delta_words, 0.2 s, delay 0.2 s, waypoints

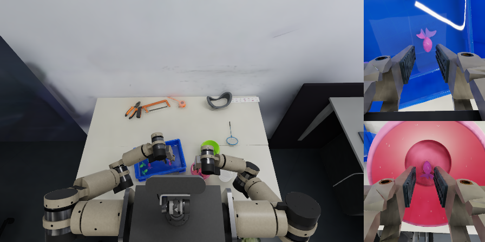R 88 1168 382, -4 100 2, 100 4 1, 23. L -98 1167 436, 10 99 -2, 99 -10 -5, 28. Camera 1241, -1 85 52, 100 2 0

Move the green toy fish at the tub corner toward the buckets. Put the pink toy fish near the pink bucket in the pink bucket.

R left 30 up 90 away 10 tipaway 5 cw 1 tipleft 14 open 7 L left 20 up 50 tipnear 3 cw 12 tipleft 6 open 1
